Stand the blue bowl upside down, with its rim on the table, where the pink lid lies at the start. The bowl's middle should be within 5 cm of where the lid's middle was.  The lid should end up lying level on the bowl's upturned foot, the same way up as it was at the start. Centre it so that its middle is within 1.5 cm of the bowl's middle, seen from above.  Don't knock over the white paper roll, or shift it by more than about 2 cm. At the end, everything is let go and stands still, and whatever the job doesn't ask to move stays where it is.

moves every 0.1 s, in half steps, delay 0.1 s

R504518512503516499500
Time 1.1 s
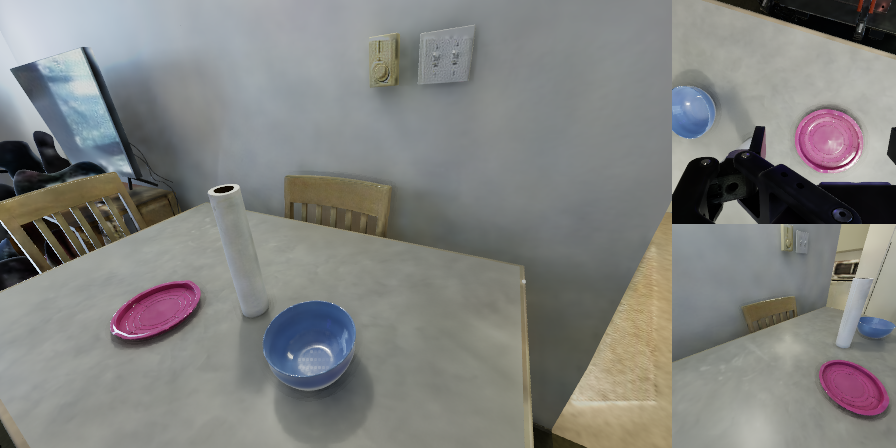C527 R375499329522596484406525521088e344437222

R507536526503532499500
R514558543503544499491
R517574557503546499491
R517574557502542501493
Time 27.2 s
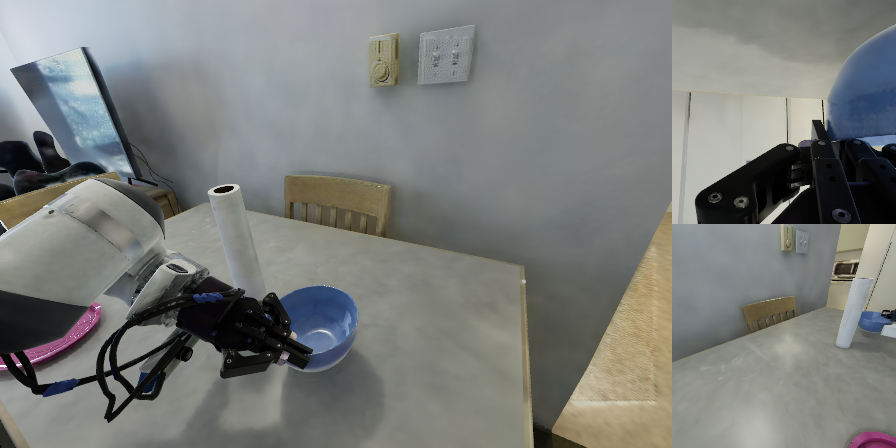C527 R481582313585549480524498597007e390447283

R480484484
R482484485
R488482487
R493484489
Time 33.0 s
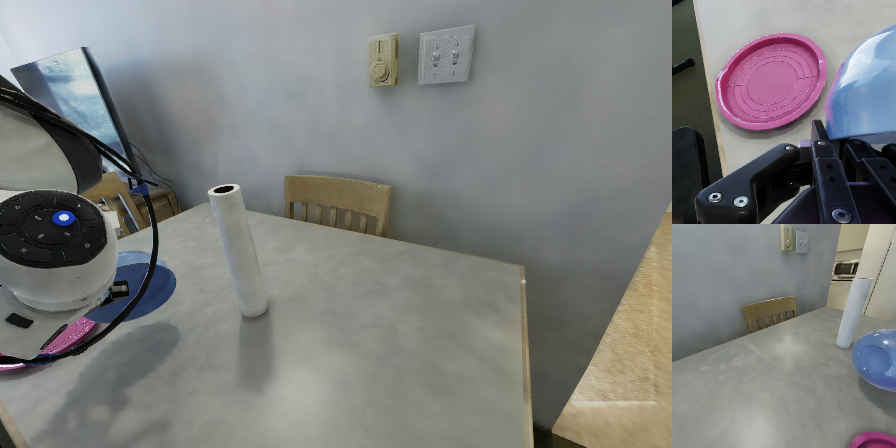C527 R379577340436564544572529563007e375436266

R474510554511510528494
R477516556512510532494
R476514559513512535494
R485512548510510529494
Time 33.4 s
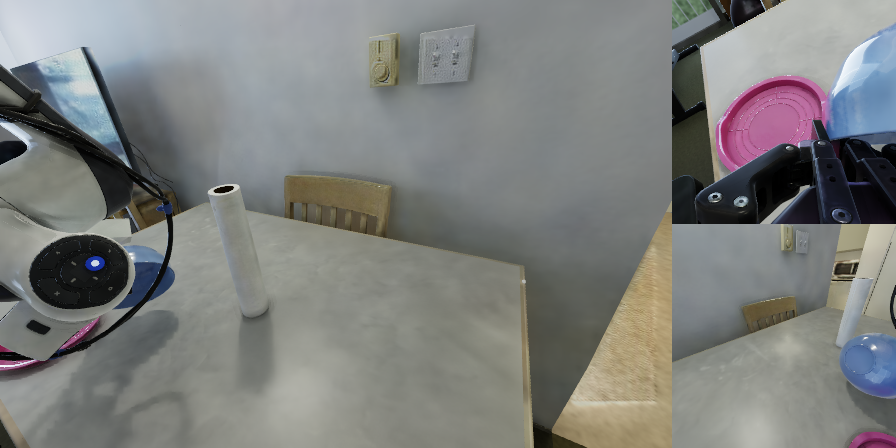C527 R374577348430550552571535561007e379439275

R487518546512512532494
R490516545514512533494
R495514537510512529494
R495518532512512530494
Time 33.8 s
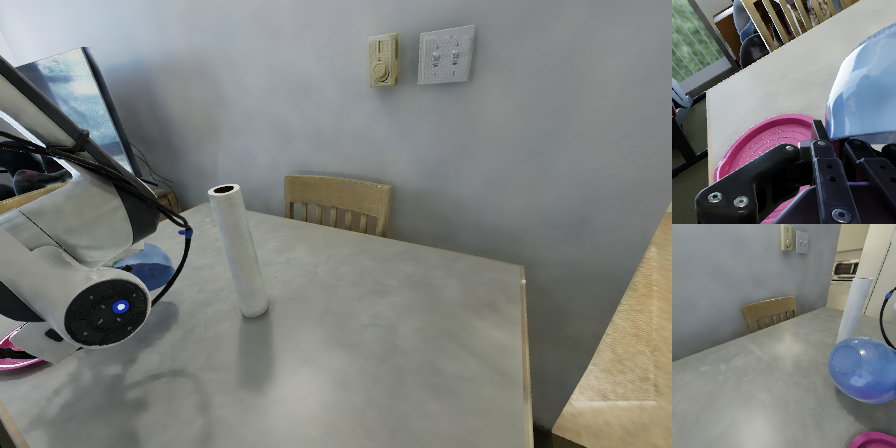C527 R369578357427532560568543560007e384446285

R496518528512512532494
R497516525512512530494e559560543
R500522517511510528494e560562539
R502524511509510527494
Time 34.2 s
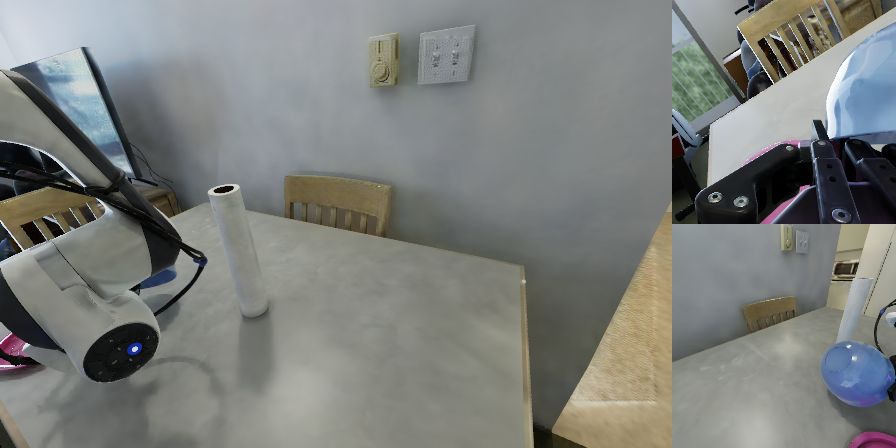C527 R367579361427517566565548559007e390453292

R505522510508508524494
R504524506506506519494
R503526503502502511494
R504522501500500506494
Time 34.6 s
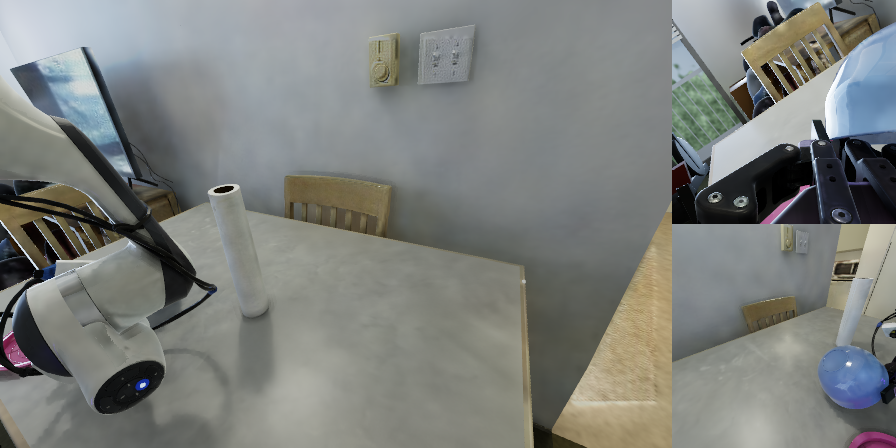C527 R367582363429507570562552559007e396460296

R504514501
R504506500
R503502499
R503500497
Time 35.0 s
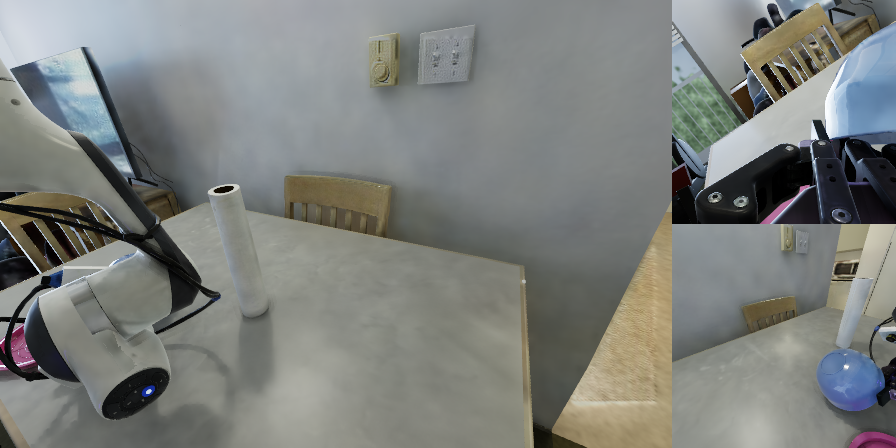C527 R367584363429506570562552559007e398463297

R501502496
R501502496
hold
hold
hold
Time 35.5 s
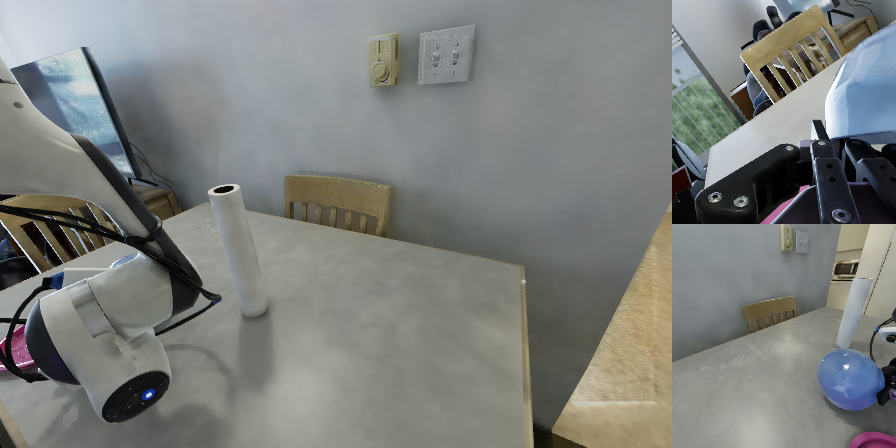C527 R367584363429505570562553558007e398463297

hold
hold
hold
hold
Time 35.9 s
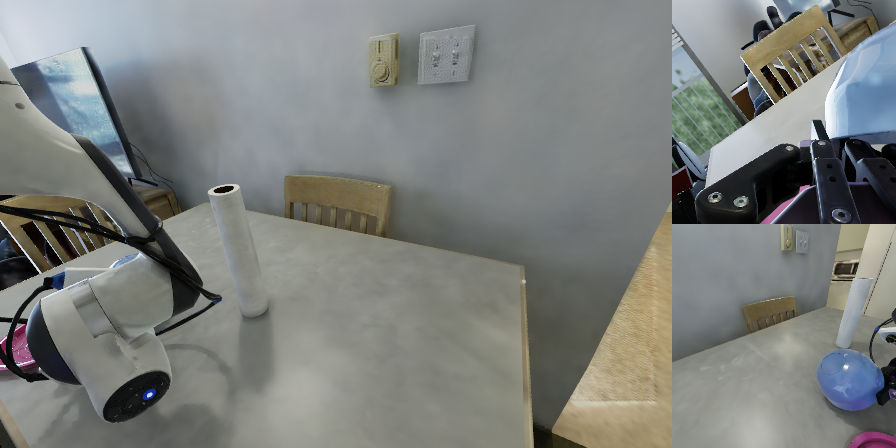C527 R367584363429505570561553558007e398463298

R501498498500500500514
R501500498500500500510
R501500498500500500510
hold
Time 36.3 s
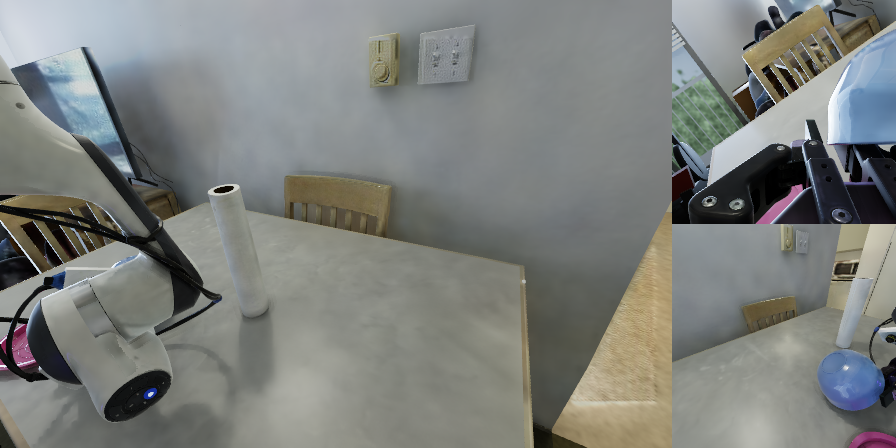C527 R367584363429505570561553559016e398463298

hold
hold
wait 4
R509514488494500493500
R515526476490500488500
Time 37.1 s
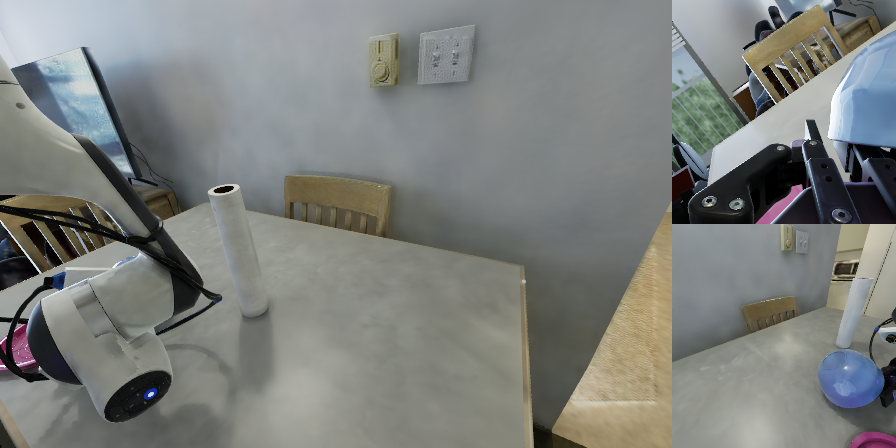C527 R367584363429505570561553559016e399463297

R521544465482500480500
R522554459476500474500
R520552456473500469500
R519544454473498464500
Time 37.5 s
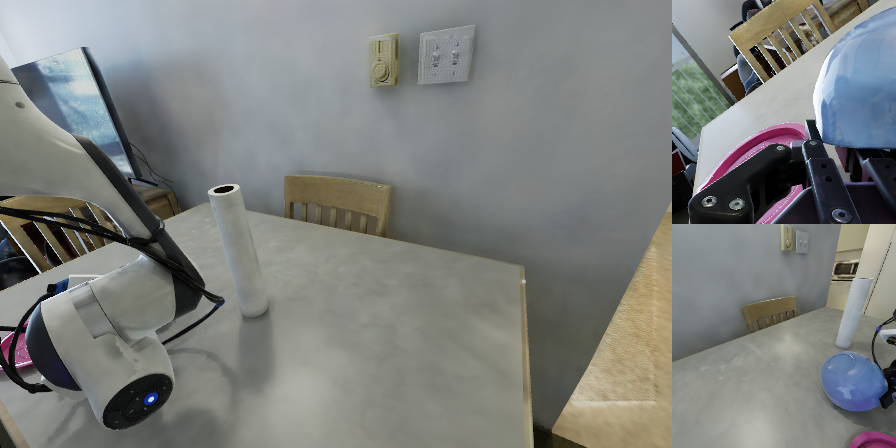C527 R371591359429516569565553554016e398463297

R523536455473498462500
R528530453473498462500
R533520450476498466500
R536512449478496468500
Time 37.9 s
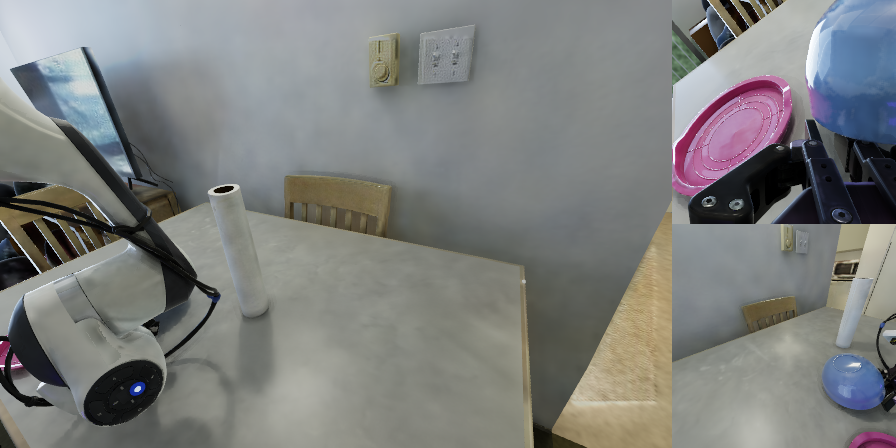C527 R376599353433536565573548549017e395459296

R537504445483496472500
R537500445484496475500
R538496444485496471500
R538492444486494467500
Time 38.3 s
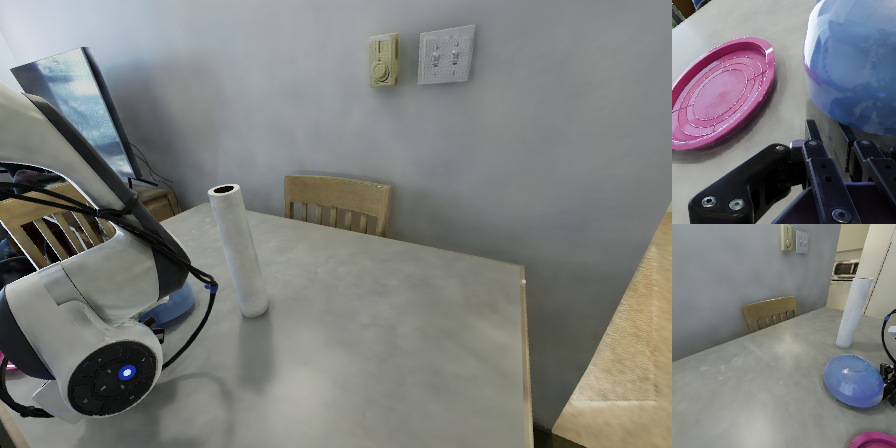C527 R383602346437549560578542547017e392455293

R534478449487488461500
R531464452489482455500
R521440461490478452500
R512420466491476450500
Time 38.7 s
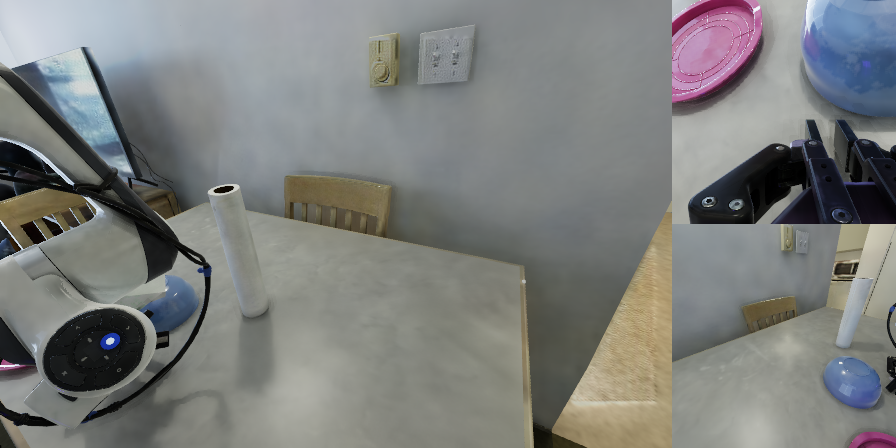C527 R389602340443562554581533548017e389450289

R501400475490476452500
R493388478489476453500
R487410483493486466500
R484438486499494480500
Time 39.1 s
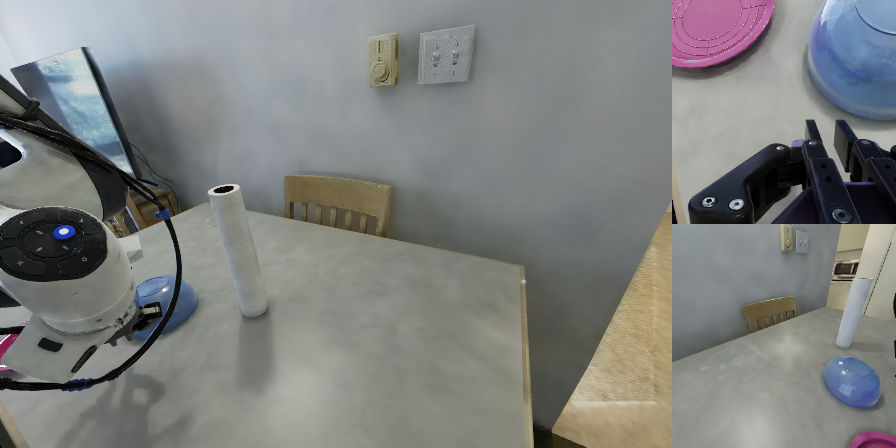C527 R393591338454579541579515559017e377439275

R484470481500500489500
R489492479
R492502482
R492502486
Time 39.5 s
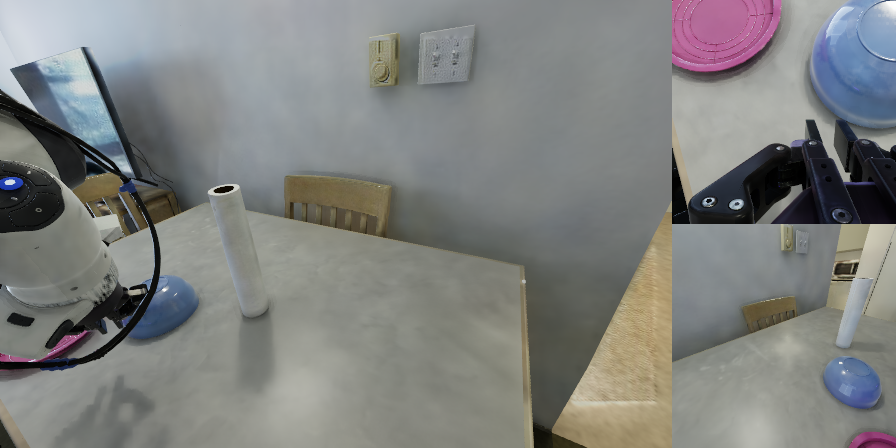C527 R392585337458581541579510560017e373435266

R492498493
R492496497
R496494500
R500494500
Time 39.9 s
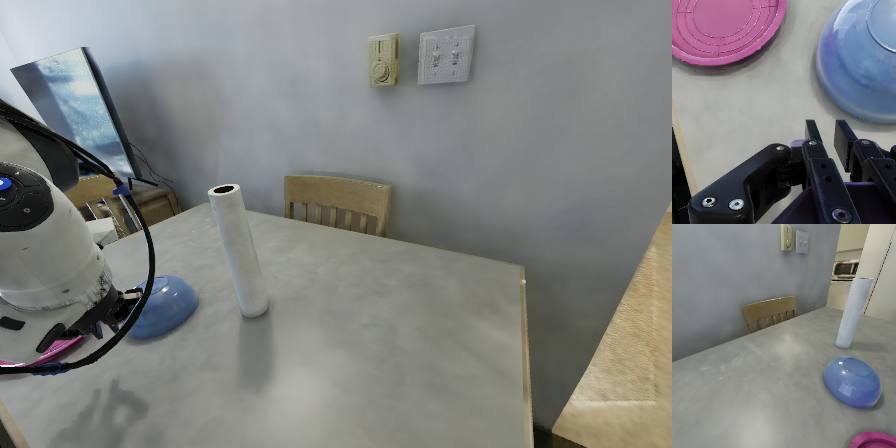C527 R391586336459582539579510561017e372435265

R502496501
hold
hold
hold
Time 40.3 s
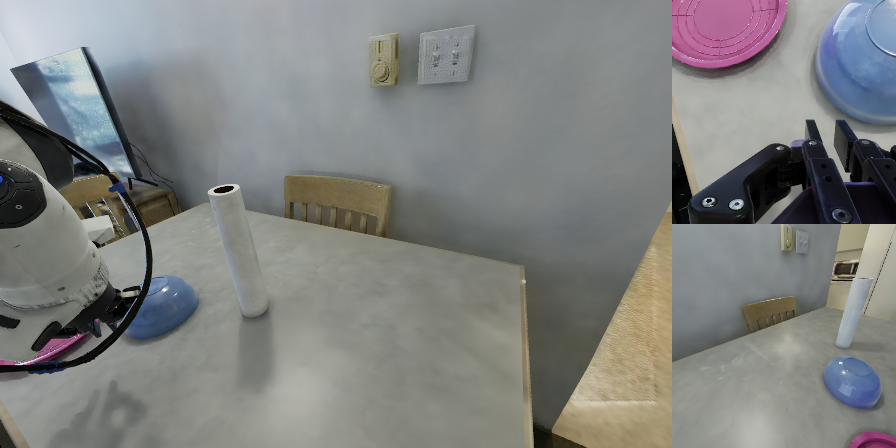C527 R391585336459582540579510560017e371435264

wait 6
R486496514491494495507
R471490528481490489507
R455480547475488482512
R441470568475488480507
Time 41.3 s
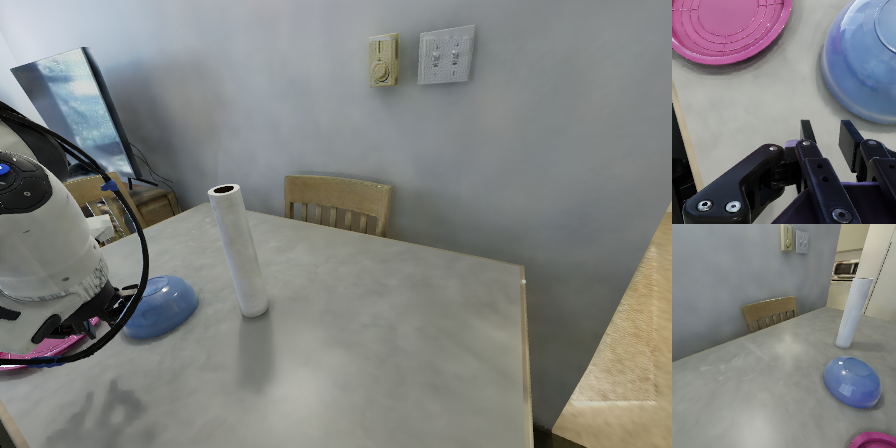C527 R389585336460585534578512562024e370434264

R446470565481490482505
R446474565482492485506
R449480564482492485506
R450484565482494485506
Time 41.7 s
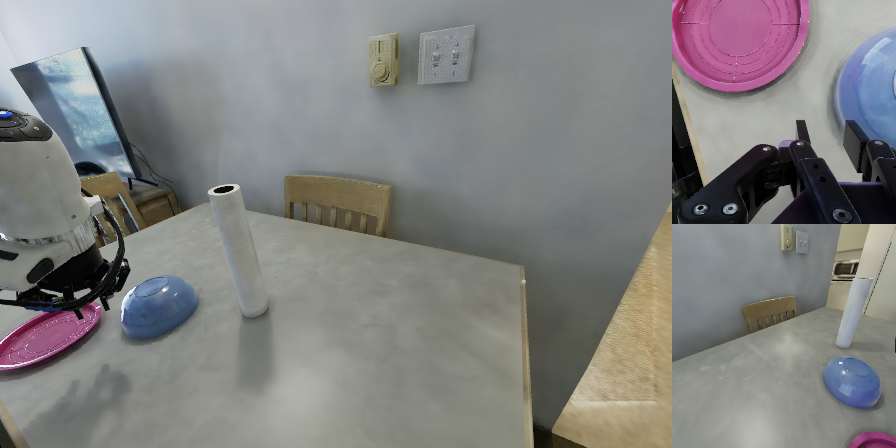C527 R379581345466592521575513565034e366434264

R444492571480492484506
R440502576480492484506
R440510576478492485505
R441520574477492487500
